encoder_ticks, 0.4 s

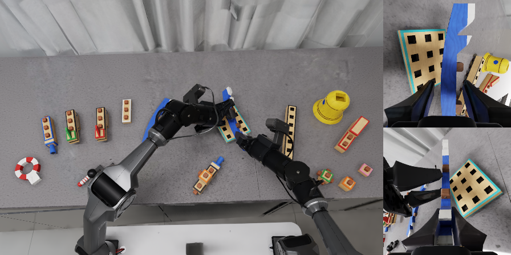R joints 11 66 -37 76 23 -34, 324 -151 110, 72 48 -50, 2 -73 -68, 14. L joints -39 118 -113 -25 50 -51, 390 -121 104, 28 -65 -70, 24 -66 71, 41. Camera -6 -8 888, 42 1 -91, -2 -100 -2
2171,2803,1622,2918,2308,1660,14,1609,3389,763,1763,2614,1464,41

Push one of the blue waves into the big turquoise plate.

2171,2803,1622,2918,2308,1660,0,1623,3347,790,1757,2635,1471,42
